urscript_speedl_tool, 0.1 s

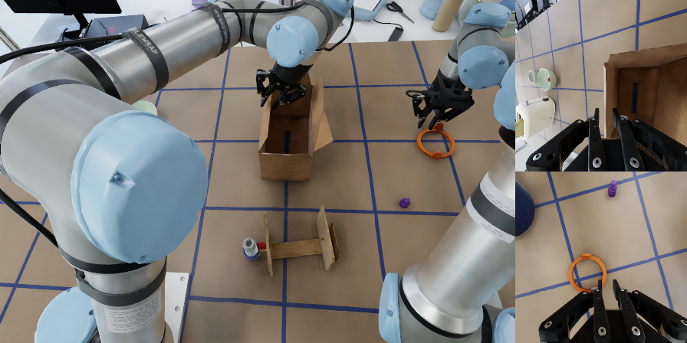R 439 710 540, -4 99 -13, -95 0 31, 26. L -17 590 545, -43 90 3, 90 43 -8, 30. Camera 775, -7 87 49, 100 8 0

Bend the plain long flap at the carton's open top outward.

speedl(in_tool([0.000, 0.000, 0.000, 0.00, 0.00, 0.00]), a=5) # right
rq_move(181) # right
speedl(in_tool([0.000, 0.000, 0.000, 0.01, -0.04, 0.01]), a=5) # left
rq_move(255) # left
